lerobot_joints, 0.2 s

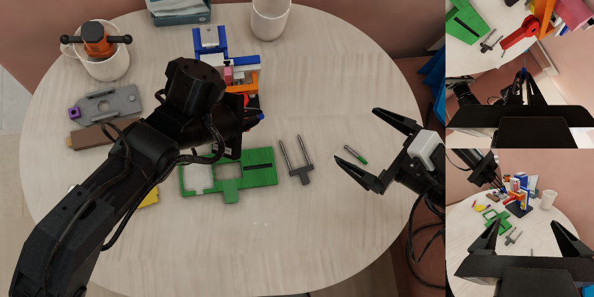R joints -2 104 -21 -68 48 -13, 361 -210 174, 66 73 -20, 74 -67 -1, 96. L joints -36 126 -103 19 -23 -114, 409 -42 175, 30 -72 -63, 85 -10 52, 10. Camera 159 26 910, 26 -1 -97, -6 -100 0
{"right_j1.pos": -2.4, "right_j2.pos": 103.8, "right_j3.pos": -21.1, "right_j4.pos": -67.9, "right_j5.pos": 48.3, "right_j6.pos": -12.8, "right_grip.pos": 95, "left_j1.pos": -35.7, "left_j2.pos": 126.2, "left_j3.pos": -102.7, "left_j4.pos": 19.2, "left_j5.pos": -23.4, "left_j6.pos": -114.3, "left_grip.pos": 10}

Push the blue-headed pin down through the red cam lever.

{"right_j1.pos": -2.4, "right_j2.pos": 103.8, "right_j3.pos": -21.1, "right_j4.pos": -67.9, "right_j5.pos": 48.3, "right_j6.pos": -12.8, "right_grip.pos": 96, "left_j1.pos": -32.3, "left_j2.pos": 130.2, "left_j3.pos": -114.6, "left_j4.pos": 28.8, "left_j5.pos": -26.7, "left_j6.pos": -128.6, "left_grip.pos": 0}
